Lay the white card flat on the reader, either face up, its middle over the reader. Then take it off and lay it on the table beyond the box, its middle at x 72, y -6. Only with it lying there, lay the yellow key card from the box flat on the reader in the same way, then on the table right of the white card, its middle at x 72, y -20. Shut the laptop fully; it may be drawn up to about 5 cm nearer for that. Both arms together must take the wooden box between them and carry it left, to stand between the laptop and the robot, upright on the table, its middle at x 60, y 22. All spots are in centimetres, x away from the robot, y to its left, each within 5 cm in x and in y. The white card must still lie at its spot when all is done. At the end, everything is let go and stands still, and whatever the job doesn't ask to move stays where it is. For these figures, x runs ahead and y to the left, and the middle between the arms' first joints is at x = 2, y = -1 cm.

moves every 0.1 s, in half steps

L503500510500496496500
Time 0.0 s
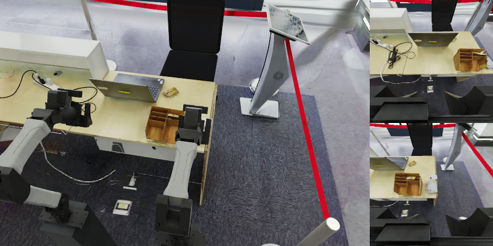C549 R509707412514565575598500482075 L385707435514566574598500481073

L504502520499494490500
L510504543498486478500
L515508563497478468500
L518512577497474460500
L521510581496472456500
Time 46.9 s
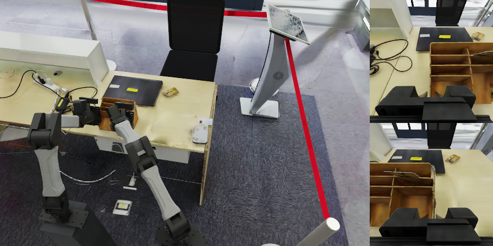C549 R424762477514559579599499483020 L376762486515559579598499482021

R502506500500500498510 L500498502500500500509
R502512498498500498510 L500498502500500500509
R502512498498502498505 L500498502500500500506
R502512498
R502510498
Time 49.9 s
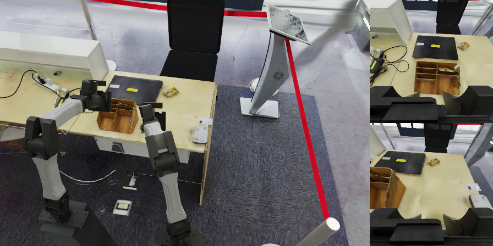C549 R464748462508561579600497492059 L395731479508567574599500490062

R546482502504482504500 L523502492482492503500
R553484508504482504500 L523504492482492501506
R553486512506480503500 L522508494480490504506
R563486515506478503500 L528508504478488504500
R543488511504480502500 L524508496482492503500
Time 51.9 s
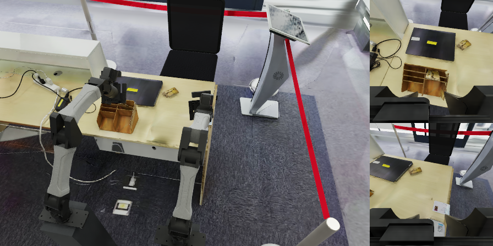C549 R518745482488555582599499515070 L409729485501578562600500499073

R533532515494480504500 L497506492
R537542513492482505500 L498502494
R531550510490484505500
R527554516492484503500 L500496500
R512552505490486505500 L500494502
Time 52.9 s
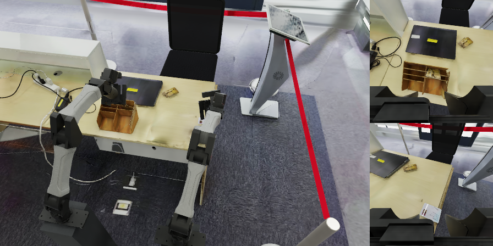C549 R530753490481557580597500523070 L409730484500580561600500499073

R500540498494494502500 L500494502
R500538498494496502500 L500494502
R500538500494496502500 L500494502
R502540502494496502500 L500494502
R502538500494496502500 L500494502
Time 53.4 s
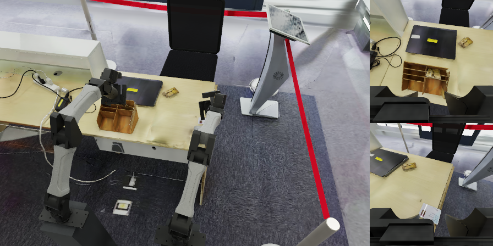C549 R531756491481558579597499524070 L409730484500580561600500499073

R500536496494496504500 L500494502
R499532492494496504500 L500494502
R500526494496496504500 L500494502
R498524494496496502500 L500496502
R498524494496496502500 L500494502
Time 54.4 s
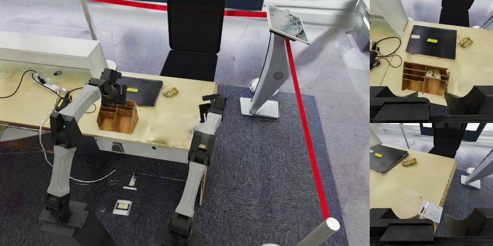C549 R530761490479560577597502525070 L409730484500579561600500499073

R500492502 L500496500
R500492502 L500496502
R502492502 L500496500
R502492502
R500492502
R500492502
R500494502
R502494502 L500506500
R502494502 L500506500
R502494502 L500506500
R499498508504500500500 L500506500
R495504512 L500506500
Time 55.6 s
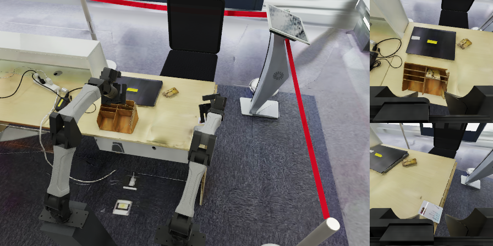C549 R530761490479560577597502526070 L409729484501579562600500499073

R488516525508500501480 L500506500
R481532534510500503480 L500506500
R479548538510500505477 L500506500
R475566536508500505494 L500506500
R472576526502500506484 L500506500
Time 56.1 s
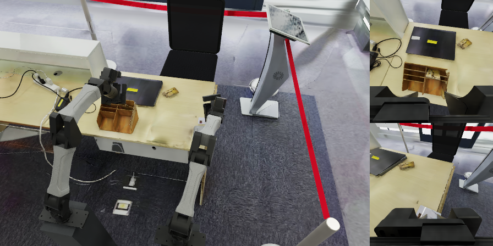C549 R531765495480555581597500524030 L409729484501579562600500499073

R473574518 L500504500
R477566514498500504489 L500504500
R485560511 L500504500
R487550509498500502494 L500504500
R486556503 L500504500
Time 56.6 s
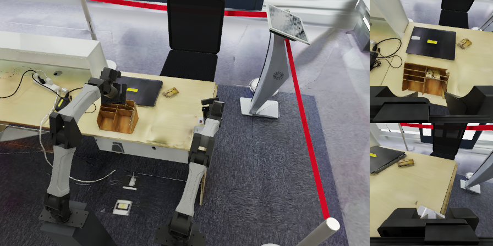C549 R530771497479552583597500525021 L409729484501579562600500499073

R484556497492500503500 L500504500
R483556493490500503500 L500504500
R483556491488500503500 L500504500
R483556491488500503500 L500504500
R475556490488500503500
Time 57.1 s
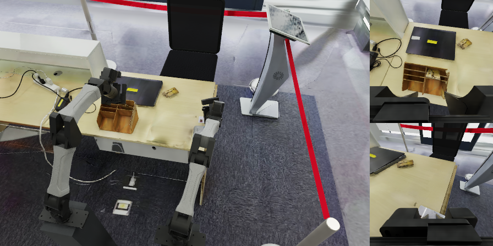C549 R530771499479551583597499525020 L409729484501579562600500499073

R465554489486500503500
R447552488486500503500 L500504500
R429552490484500503500 L500504498
R417552487482500503500 L500504498
R406552480478500506500 L500504498
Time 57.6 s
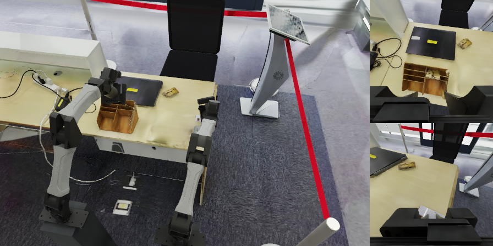C549 R526771501481549585597496525020 L409729484501579562600500499073

R400552476474500506500
R400550474474500506500
R405550472474502506500
R413548467472504504500
R418546456472508504500
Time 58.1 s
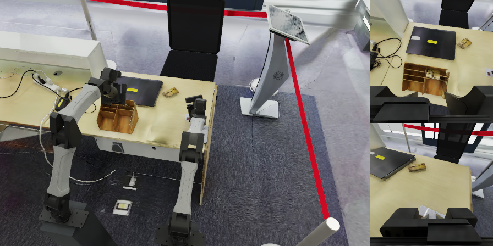C549 R508771503480551584597496526020 L409729484501579562600500499073

R420544448474510504500
R426544428474514504500
R433542419478518506500
R443540410480522506500
R449538410482524503500
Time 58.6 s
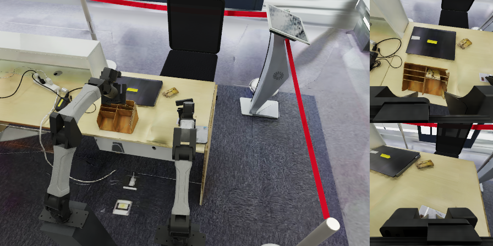C549 R496771493486554583598498518020 L409729484501579562600500499073

R454536409484526503500
R454534409484528503500
R456532409484528503500
R459530411484528503500
R468528422486522503500
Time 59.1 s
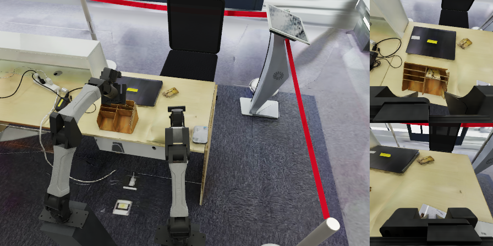C549 R487771480497555584600498505020 L409729484501579561600500499073

R477528434486518503500
R488514453486514503505
R495502464486510503505
R496472474486506501513
R498442480488504501510
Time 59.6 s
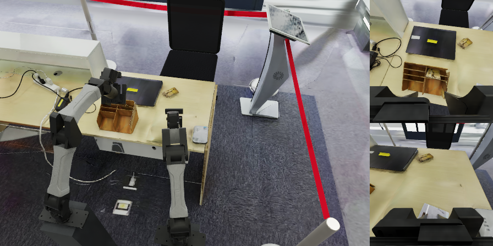C549 R485771476501558582600500500033 L409729484500579561600500499073

R499422486492496501515
R500402498500486502508
R502414502506470503509
R502438500508456505500
R512464495506448503506
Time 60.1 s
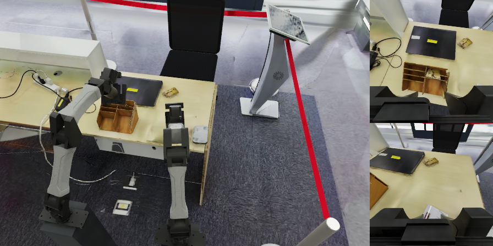C549 R485761475489558581599501512048 L409729484500579561600500499073

R511480491506444503505
R503484490506440503507
R493486489508436505500
R491488489508436505507
R491494489508436505500
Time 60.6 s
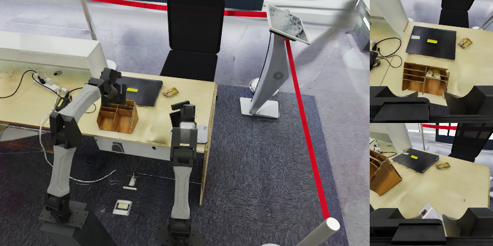C549 R489758475462553576590503544059 L409729484500579561600500499073

R495506486504436506507
R494516480502436506500
R494520474500436506506
R494518470500438506500
R494516470498444506505
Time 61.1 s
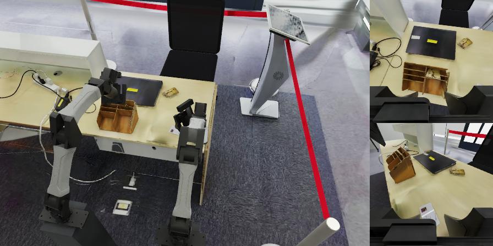C549 R491758476437549560569501572067 L409729484500579561600500499073

R494514470498448506500
R491514469497456506505
R493516466497460506500
R491516467495472506500
R491514469493482507500
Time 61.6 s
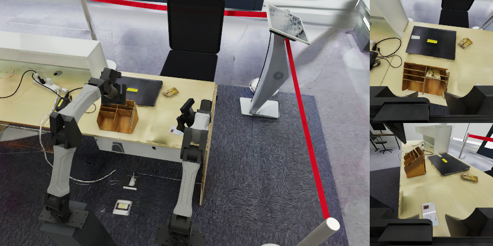C549 R492758474424546545551500586072 L409729484500579561600500499073

R492514473493490507500
R495508482494494504500
R497506490496496504500
R500506494
R500506496
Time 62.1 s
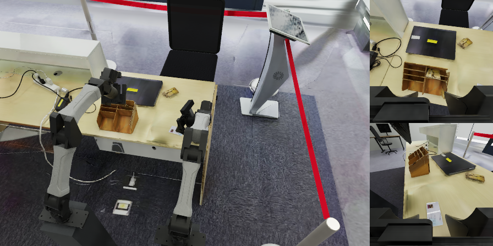C549 R491759472422546541548503588072 L409729484500579561600500499073

R502504498
hold
hold
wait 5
R494508504
R491514509
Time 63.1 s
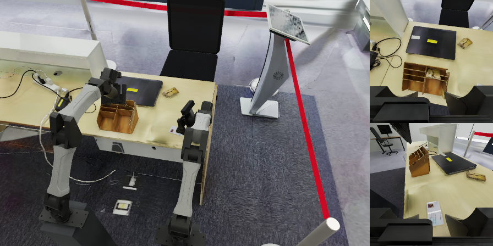C549 R491760472421546541548504588072 L409729484500579561600500499073

R480530520502496500500
R472540528504494500500
R474532524504494500500
R471532514
R473526510
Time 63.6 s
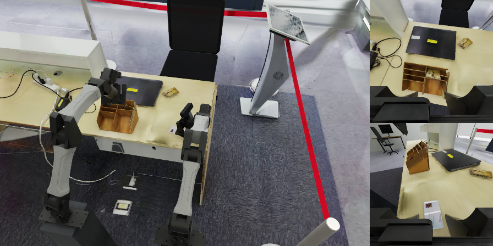C549 R489768474420546539546505589072 L409729484500579561600500499073

R481514512
R487518509504498502500
R488520505
R488522501
R488522499498500502500
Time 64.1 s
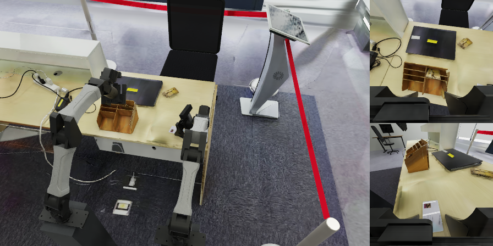C549 R488771476420545540546503589072 L409729484500579561600500499073

R488524497
R487528493
R487532491
R487534489494500502500
R487538487492500501500
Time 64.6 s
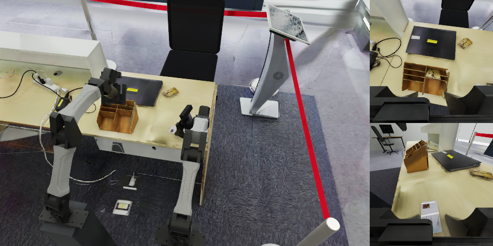C549 R488771477420543541546501589072 L409729484500579561600500499073

R487538485492500501500
R487538485490500501500
R487538485490500501500
R487538485490500501500
R487538485490500501500
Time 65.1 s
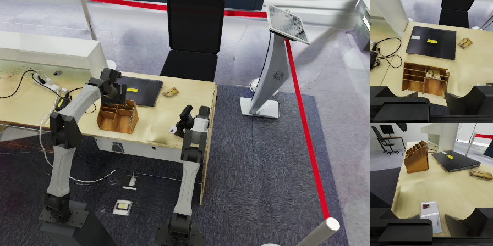C549 R488771477419543541546501589072 L409729484500579561600500499073

R487538485490500501500
R489536485490500499500
R489536485490500499500
R489536485488502499500
R489536485488502499500
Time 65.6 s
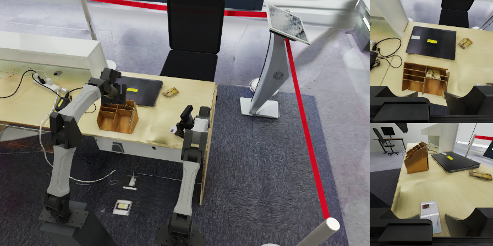C549 R488771477419541541545501589072 L409729484500579561600500499073

R489536485488502497500
R489536485488502495500
R489536485488502495500
R489536485488502495500
R489536485488502495500
R489536485488502495500
R489532487486502495484
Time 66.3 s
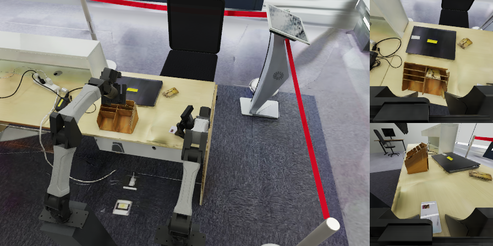C549 R488771477418541541545501589067 L409729484500579561600500499073

R489530487486502495484
R487530483484502497483
R489530483484502497495
R489530483484502497494
R489530483484502497500
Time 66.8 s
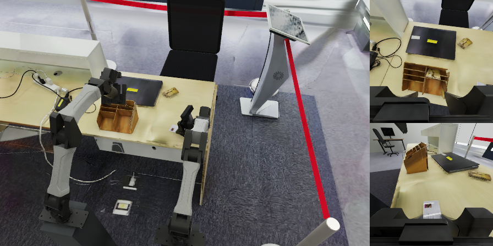C549 R488771477419541542546500589050 L409729484500579561600500499073

R489530483484502497500
R489528483484502497500
R487528483484502497505
R487528483486500499500
R489528483486500499500
R489528483486500499500
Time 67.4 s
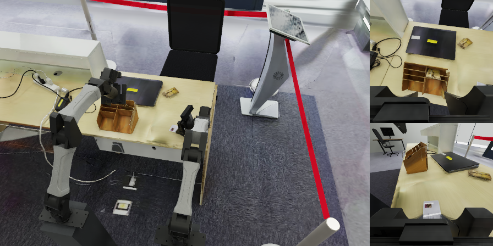C549 R488771477419541542546501589049 L409729484500579561600500499073

R487528483486500499500
R489526487492500497500
R489524493496500496500
R492510501504502496500
R493496509511504493500
R492468505505510494500
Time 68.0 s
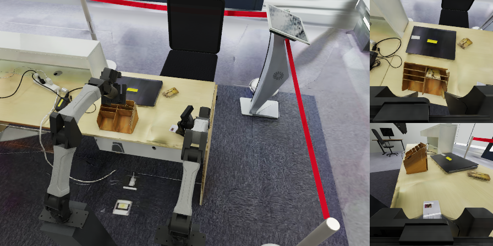C549 R488771477419540543547500588049 L409729484500579561600500499073

R492438501500514494500
R496412498496516494500
R498388496494518497500
R504380502500516498500
R513372509506514498500
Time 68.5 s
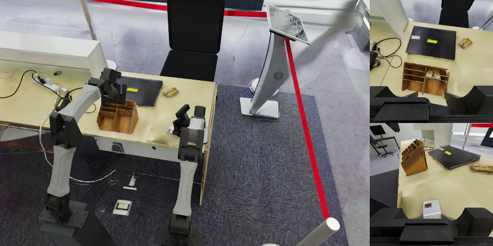C549 R484770474423548543553509584049 L409729484500579561600500499073

R520380518516510497500
R520392520520506498500
R520400522522502498500
R518406521522500498500
R518406521524500498500
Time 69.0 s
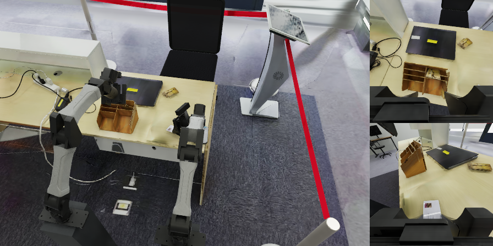C549 R485767473425550544557512582049 L409729484500579561600500499073

R518404525526500498500
R518406525524500498500
R512418521522500498500
R509442517518500499500
R507468513512500501500
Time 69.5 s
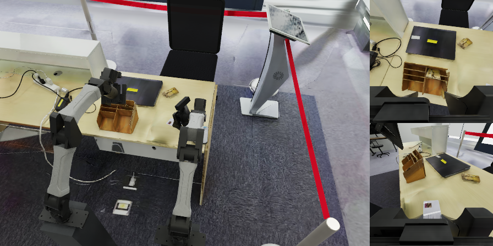C549 R486755476426546549557503582049 L409729484500579561600500499073

R504492506
R500508500
R498510498
R496510496
R496512496
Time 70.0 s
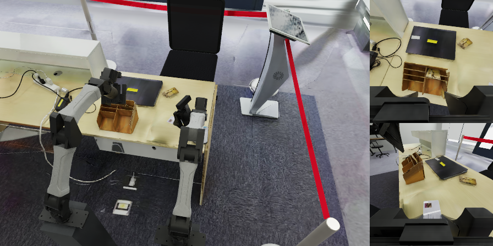C549 R486753477426545550557502582049 L409729484500579561600500499073

R498512496
R498512496
R498512496
R498512496
R498512496
R504512496496504500500
R509510493496508500500
R521506490498518500500
R535496489500530498500
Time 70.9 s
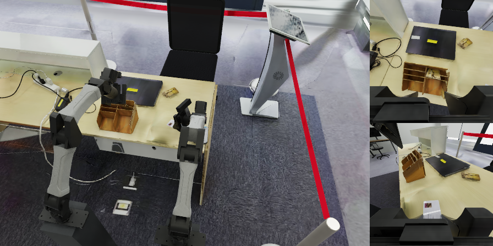C549 R486758474426545550558506581049 L409729484500579561600500499073

R556474493504542496500
R569448506511550493500
R578434518517556491500
R580436518517558491500
R577446514515558493500
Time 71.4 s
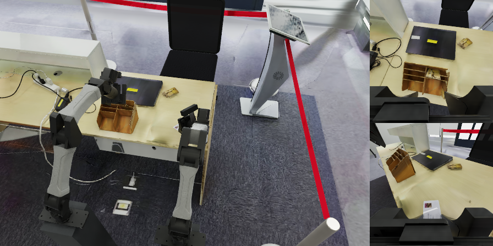C549 R494759468441548565577508564049 L409729484500579561600500499073

R579456508513560493500
R579462504511560493500
R581460503509562493500
R583454503511562493500
R582452501512562495500
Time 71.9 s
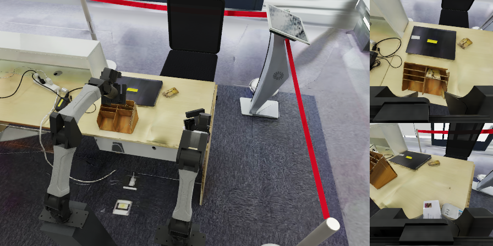C549 R506759464469550581594505533049 L409729484500579561600500499073

R584454497512562495500
R584458495510562495500
R570480498510552495500
R556500499508540495500
R540512503508526495500
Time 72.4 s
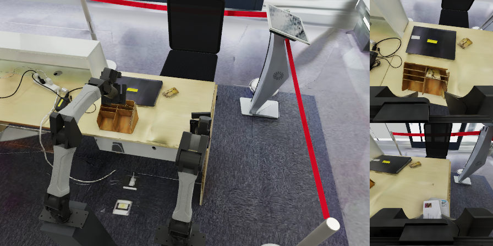C549 R516759462493549587600502507049 L409729484500579561600500499073

R529520506506518496500
R523528506504512498500
R516540503502510498500
R514538499500508498500
R512530499500506498500
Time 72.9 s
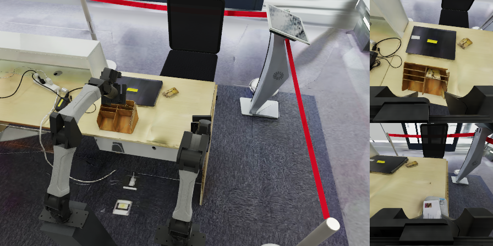C549 R518764463497547588600502502049 L409729484500579561600500499073

R512514501500506498500
R512504503502506498500
R512504501500506498514
R512506501500506498510
R512508499500506498505
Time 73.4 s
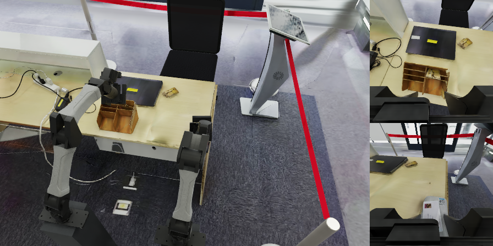C549 R518764463498546589600501502059 L409729484500579561600500499073

R510508499500506500495
R508508497
R506508498
R502504498
hold
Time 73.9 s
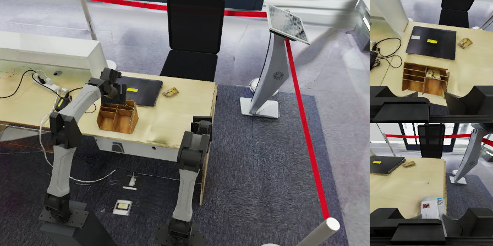C549 R519764463500546589600501499058 L409729484500579561600500499073

R500502498498498500514
R498502498498498500514
R498502498498498500507
hold
hold
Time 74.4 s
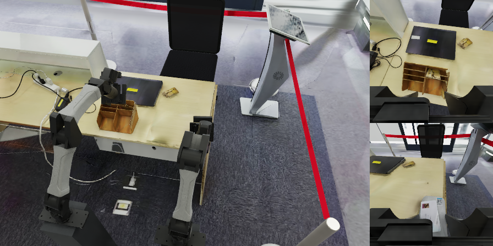C549 R519764463500546589600501499072 L409729484500579561600500499073

hold
hold
R500494498
R500484500496498498500
R500462502494494498500
R500442502492490499500
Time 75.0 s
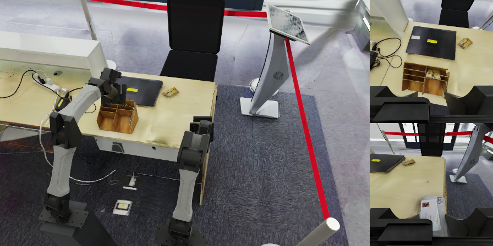C549 R519765462500549587600501500072 L409729484500579561600500499073

R498434502494490500500
R498428504498490500500
R497432508504492498500
R497442510506494498500
R497448512508496497500
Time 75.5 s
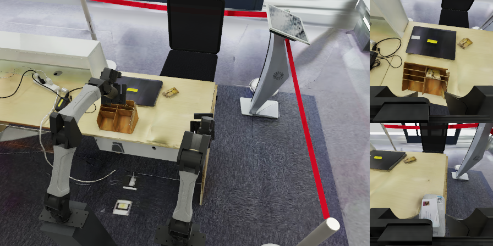C549 R520762461497554584600502502072 L409729484500579561600500499073

R497450514510496497500
R499446518512496497500
R499444518512496497500
R499446518512496497500
R499458514510498497500
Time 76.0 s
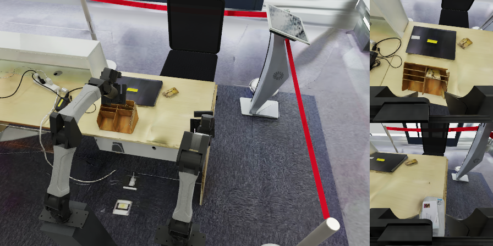C549 R519759462496553585600501504072 L409729484500579561600500499073

R499480508506498500500
hold
R498512498
R500512498
R500512498
R500512498
R500510498
R500510498
R500510498
R500510498
R500510498
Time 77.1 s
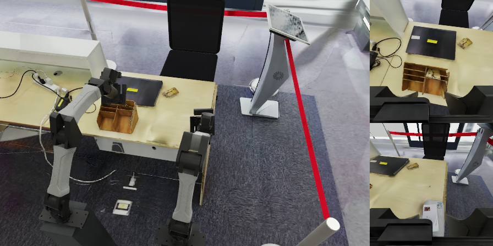C549 R519754463496550587600501505072 L409729484500579561600500499073

R498518502
R497524506496500500500
R493538513494500500500
R491540517494502500500
R495524518
